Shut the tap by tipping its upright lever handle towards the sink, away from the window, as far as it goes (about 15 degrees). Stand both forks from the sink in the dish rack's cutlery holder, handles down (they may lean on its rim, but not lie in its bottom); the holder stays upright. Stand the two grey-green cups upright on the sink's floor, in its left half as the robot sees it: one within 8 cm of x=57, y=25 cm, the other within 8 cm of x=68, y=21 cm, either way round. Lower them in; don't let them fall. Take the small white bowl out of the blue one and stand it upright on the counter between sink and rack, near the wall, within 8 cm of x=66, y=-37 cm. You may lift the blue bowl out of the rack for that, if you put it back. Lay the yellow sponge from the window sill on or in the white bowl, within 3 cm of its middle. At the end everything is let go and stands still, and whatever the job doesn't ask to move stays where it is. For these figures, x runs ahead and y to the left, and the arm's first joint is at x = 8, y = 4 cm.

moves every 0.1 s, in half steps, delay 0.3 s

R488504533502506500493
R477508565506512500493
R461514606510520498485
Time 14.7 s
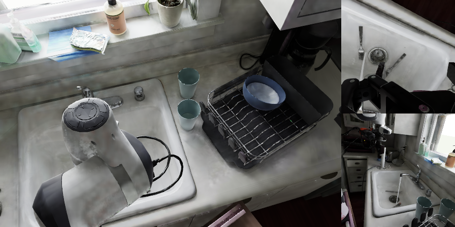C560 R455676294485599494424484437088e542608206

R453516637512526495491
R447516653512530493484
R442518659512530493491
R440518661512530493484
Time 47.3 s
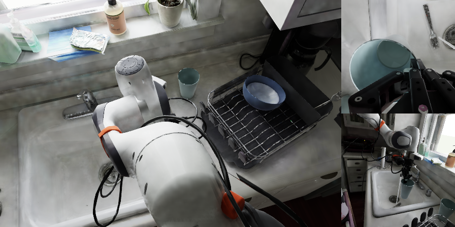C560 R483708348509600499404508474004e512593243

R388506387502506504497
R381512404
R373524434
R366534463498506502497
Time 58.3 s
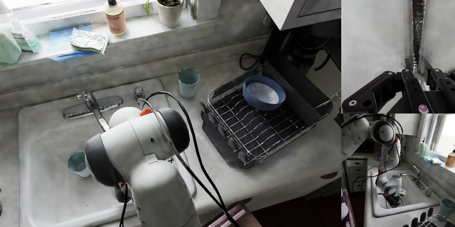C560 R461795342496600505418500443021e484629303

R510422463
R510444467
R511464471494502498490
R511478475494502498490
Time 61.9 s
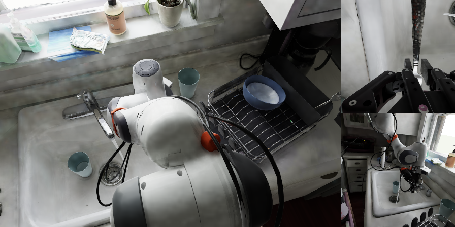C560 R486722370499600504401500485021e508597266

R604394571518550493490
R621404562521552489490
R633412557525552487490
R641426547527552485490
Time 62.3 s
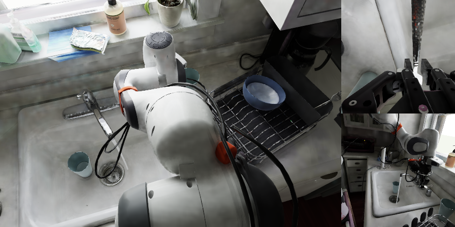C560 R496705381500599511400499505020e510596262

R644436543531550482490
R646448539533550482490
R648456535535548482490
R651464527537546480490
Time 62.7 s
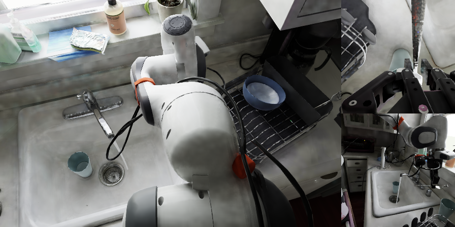C560 R516693389509597522404503529020e513595259

R653468520539544480490
R655472516537542480490
R655474512537540480490
R655476510535538478490
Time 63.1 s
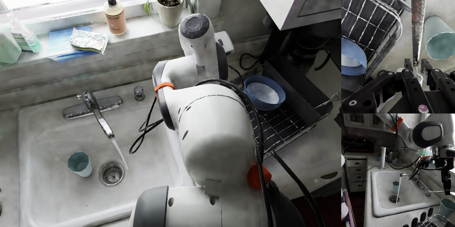C560 R539686394525591533414505550020e515595258

R655480508535536476490
R653488510533532476490
R653494512533528476490
R655500514531526474490
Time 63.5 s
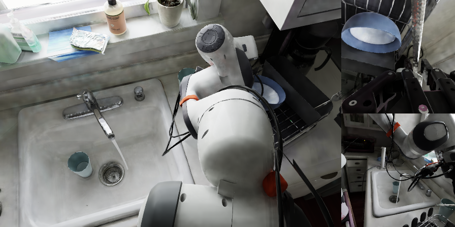C560 R564681394543581540426506567020e518595258

R657500516529524473490
R657502520527522473490
R657502522527522473490
R657504524527520473490
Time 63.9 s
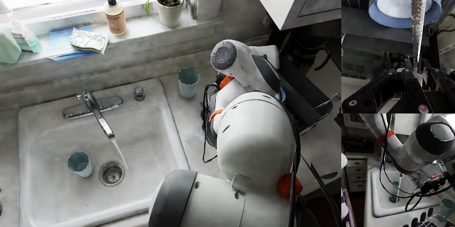C560 R588680392560568543438506578020e521596261

R657504524527520473490
R659504524527520471490
R661504522524520469490
R651516523523518473490
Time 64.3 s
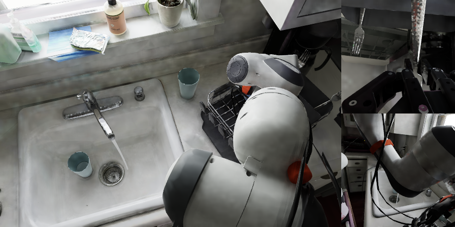C560 R611679391574553541449505586020e525599268

R639530523521516477490
R597560523512510491490
R559584523506504502490
R529592523500500508490
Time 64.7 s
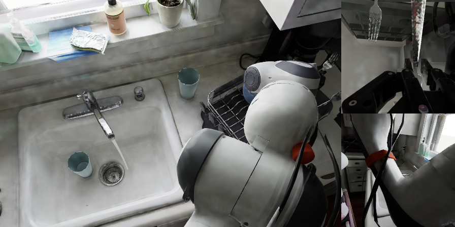C560 R634680390585538536460502592020e530604278

R513592521498498510490
R507584518499496512490
R505580516501496514490
R505574514501496514490
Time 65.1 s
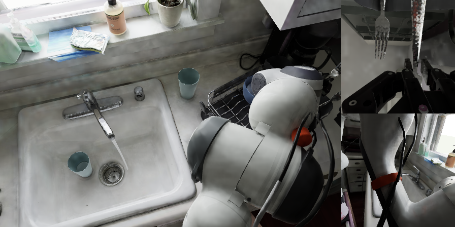C560 R640692391586539533463502593020e534609286

R505572512501496514490
R505554514502498510490
R503536514502498508490
R503522516504498506490
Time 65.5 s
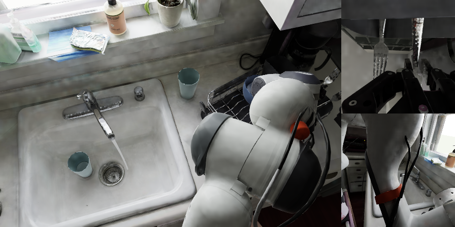C560 R640702391584544532463502593020e536613289

R501514514504496506490
R501514512504496504514
R500514510502496504510
R502514508502498504510
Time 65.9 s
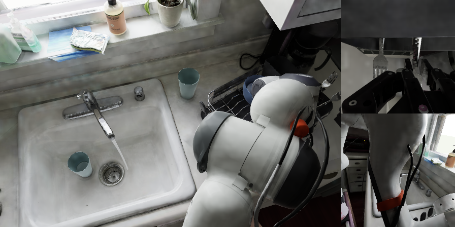C560 R641705391583546532463502593020e537614291

R502510508
R500506506
hold
hold
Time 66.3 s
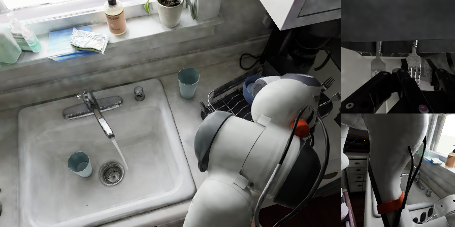C560 R641706392582547533462500593030e537615291

hold
hold
hold
hold
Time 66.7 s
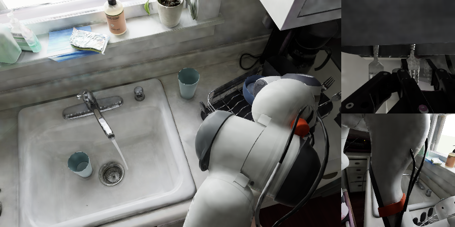C560 R641707393582547534462500592030e537615291

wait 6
R482468491
R465438484
R427414472494492504500
R394404457486486509500
R367430446477478517500
R353456439471470523500
R351484437467466526500
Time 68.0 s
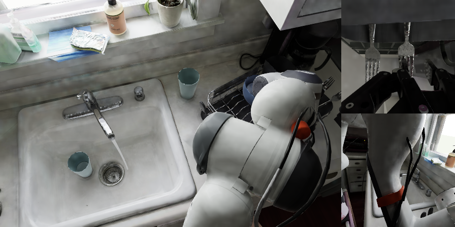C560 R635697393580547537459499591030e535610286

R355498437465464528500
R357504441465462528500
R357504443465462526500
R357504445465460526500
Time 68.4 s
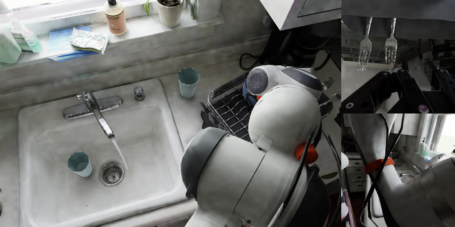C560 R616691389567561542444504583030e529602273

R355506447465458526500
R354508453465456524500
R352512457463456522500
R350516465463456522500
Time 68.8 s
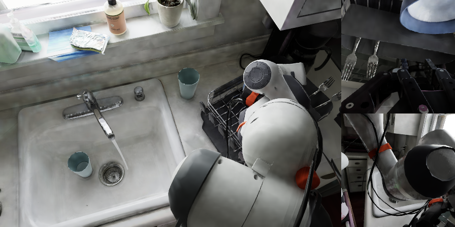C560 R596691386550575543429507570030e524597263

R347518476463454522500
R345520490465452520500
R346522500467452518500
R347526518469450516500
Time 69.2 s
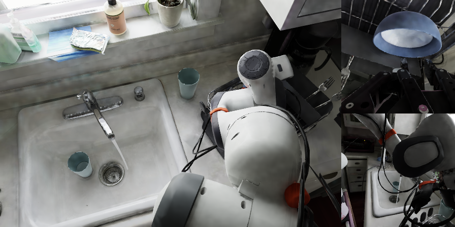C560 R576691384533586539415509552030e520595256

R350526535469450514500
R355530555470450509500
R361536573472452505500
R366542587474452503505
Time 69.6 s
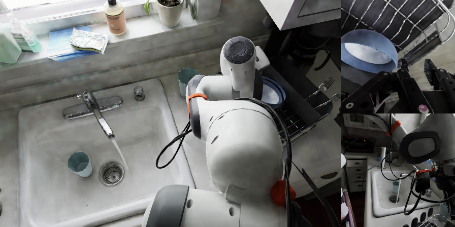C560 R553694386518593533405508529030e518595257

R368546593474452503505
R371548597476454503500
R371546599476454503500
R386542588478460503500
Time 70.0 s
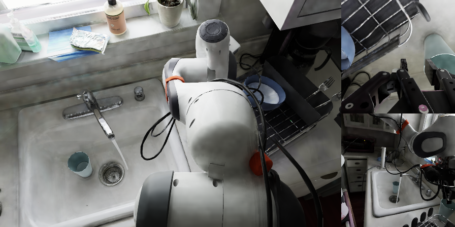C560 R532697397511596526401510505036e515597266

R400536577480464503500
R434528551484476505500
R461518530488484505500
R481512513490490504500
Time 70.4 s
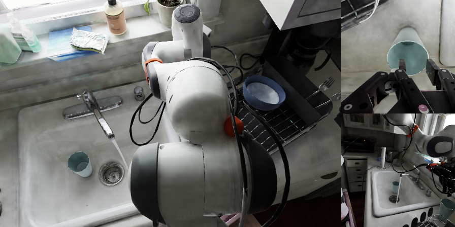C560 R515702409507598520402511484036e512603280

R486508501492492506500
R486506497492494506500
R488508495492496506500
R490508496494496504500
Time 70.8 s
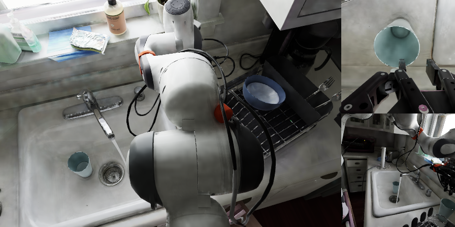C560 R512703414507598518403511479036e510606286

R494506498
R498504500
hold
hold
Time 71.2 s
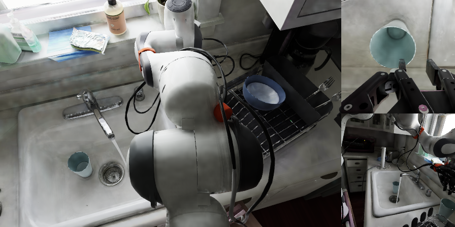C560 R510704413504599515403507477036e510607286

hold
hold
hold
hold
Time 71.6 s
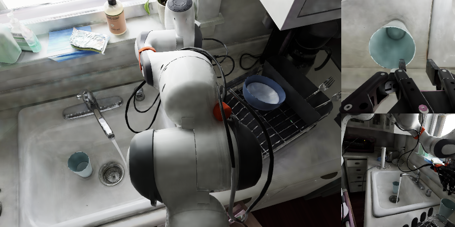C560 R510704413504599515403507477036e510607287

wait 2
R498532500
R498564502
R498592502
R498606504
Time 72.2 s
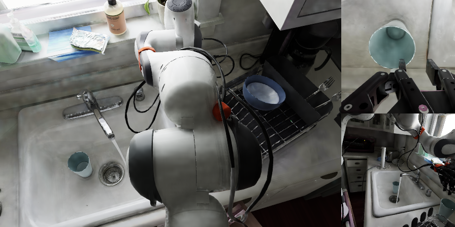C560 R510705413504599515403507477036e510608288

R498602504
R498592504
R498558504506502500500
R498530502506502502500
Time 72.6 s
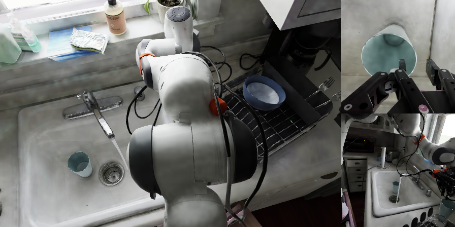C560 R510718413504599513403507476036e509610291

R498508500506502502465
R498500498506502502465
R500498498506500500468
R500500496506500500479
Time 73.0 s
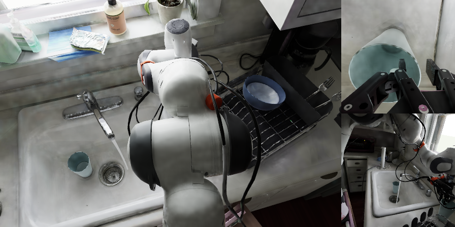C560 R510726414504599513403507477032e509613295

R500500494504500500488
R500500490
R500498492
R500498492
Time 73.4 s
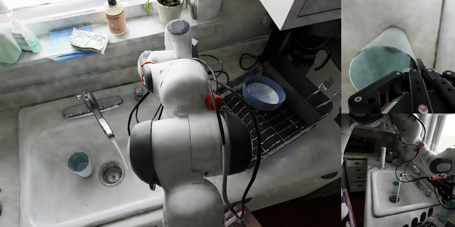C560 R510726415504599515403507477004e509613295

R500470494
R500442498
R500424500
R502414498
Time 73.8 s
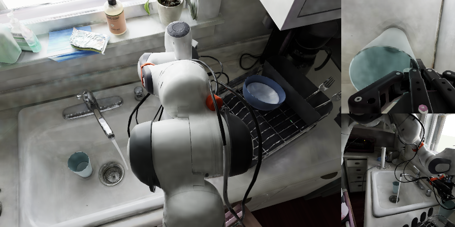C560 R510725413504599516403507477004e509612293

R502436500
R502460502
R504482504
R504496506
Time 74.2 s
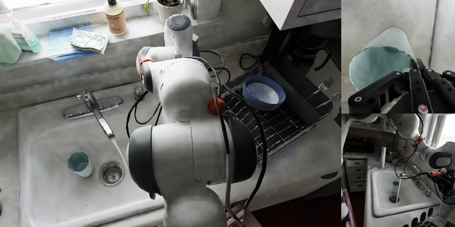C560 R509715413503598517403507477004e509609290

R504498506
R504498508
R502496510
R503496512
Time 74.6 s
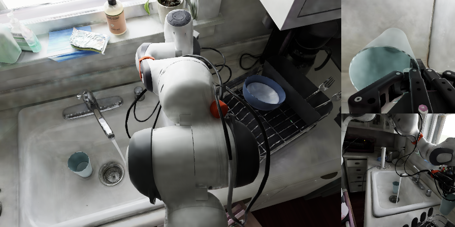C560 R509713412503599517403507477004e509608288

R503500512
R502504510
R502506506
R502504504
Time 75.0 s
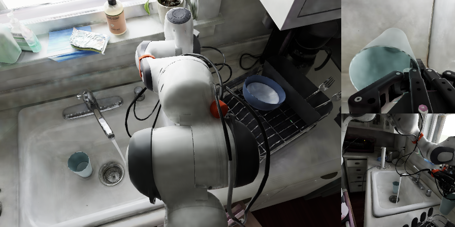C560 R509712413503599516403507477004e509608288

hold
hold
hold
hold
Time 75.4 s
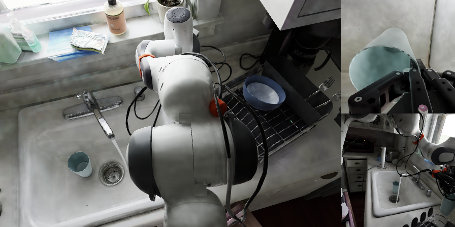C560 R510713414504599516403508477004e509609289

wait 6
R485482471
R469464443
R450442410
R436426381
R431418363
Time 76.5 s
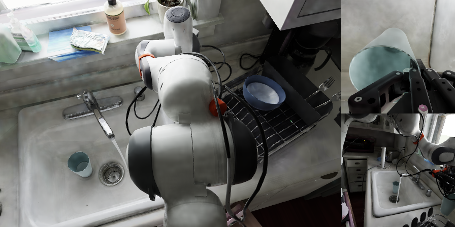C560 R509712413504599516403508477004e509607287

R433416353
R435418351
R435422351
R435426353
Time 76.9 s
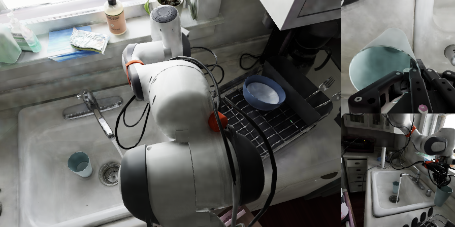C560 R498701399505599515403508477004e509601274

R433428355
R427436359
R423440362
R415452368
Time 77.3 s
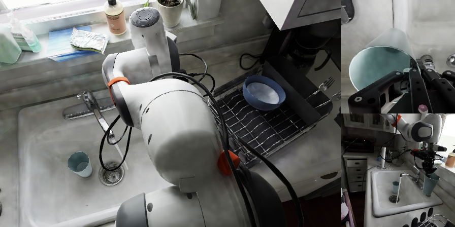C560 R488688380504599515403508477004e510595256

R410460372
R400472379
R394482383
R388492389
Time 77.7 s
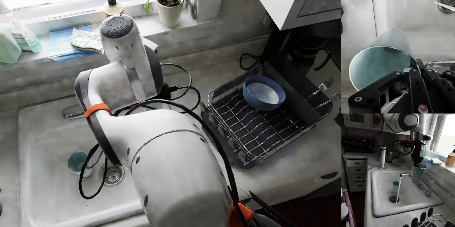C560 R474679362504599515403508477004e513593241

R383500394
R379506398
R377508400
R377520404
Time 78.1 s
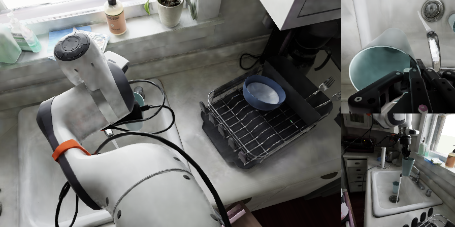C560 R457676346506598516403510477004e514594232

R377532406
R380554414
R380574420
R385600436
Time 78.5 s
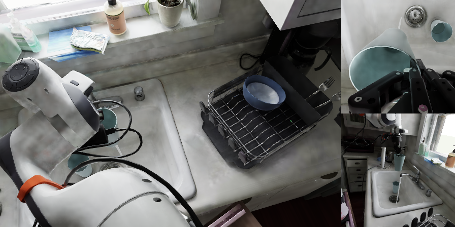C560 R439677332506598518403510477004e513594230

R389618447496500504497
R400632459
R408640468
R417648474500500502497
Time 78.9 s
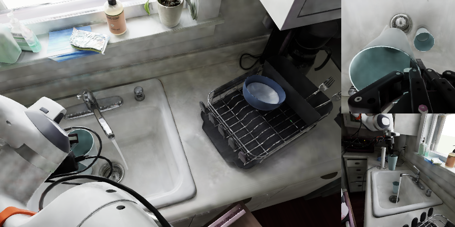C560 R423687320506598517403510477004e508594234

R421652476
R429656477
R435658477496498502497
R447662481
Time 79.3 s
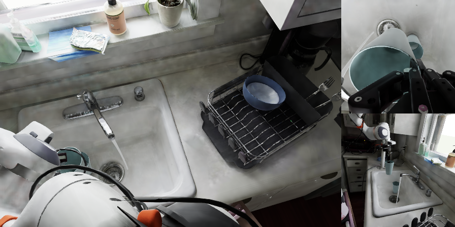C560 R412707316507598518403511478004e500595245

R455664484496498504497
R463664490494500504497
R470666493494500504497
R472660495494500504497
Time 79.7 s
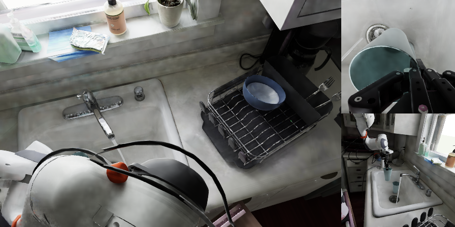C560 R406730313509598519403513478004e490599260

R474656497494500506497
R474634495496500506497
R476614495496500506497
R476584495
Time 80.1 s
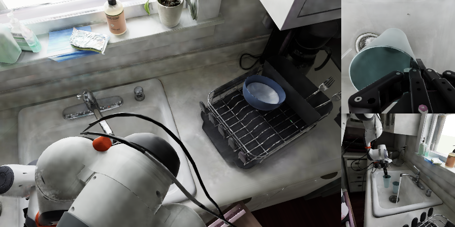C560 R406753313509598518403513478004e480608274

R476564495
R476542497
R480530495
R482520495
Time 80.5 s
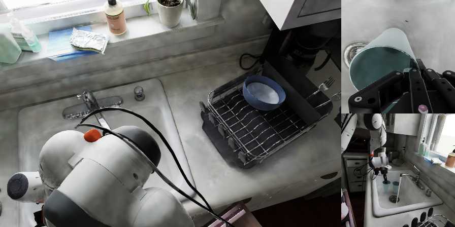C560 R405768313509598518403513478004e473616281

R484512493
R484508493
R486506493
R486506493498498504523
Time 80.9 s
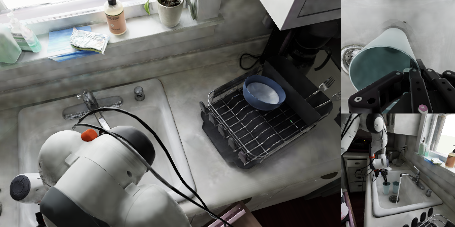C560 R405771313509598518403512478004e471618282

R488508491498498504523
R490508493498500504520
R494506494498500502510
R496504498
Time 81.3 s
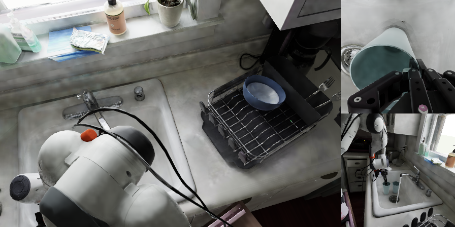C560 R404771313508598518403512477016e470618282

hold
hold
hold
hold
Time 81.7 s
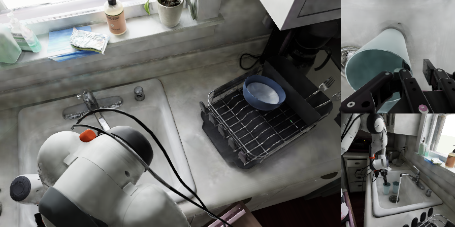C560 R403772312507598517403510477026e470619282

hold
R502464498
R502426498
R512380497
R526342497
R550322496
R568316493500496494500
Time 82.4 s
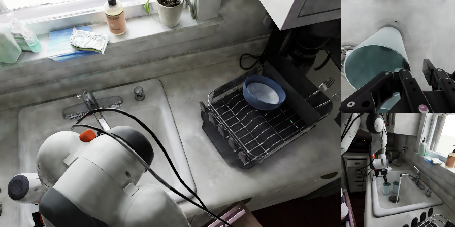C560 R400769313505598517403509478026e471617281

R584322494502496494500
R594330497502496494500
R611344511502494494500
R621356522502494494500
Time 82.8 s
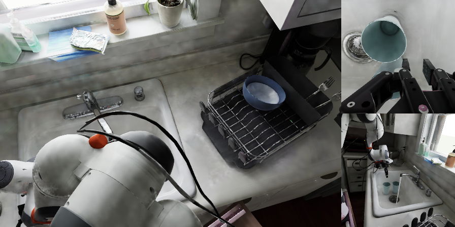C560 R401742315503599516402507479026e483605269

R636380539502494494500
R645400551502494496500
R651420561502494496500
R651434567500494498500
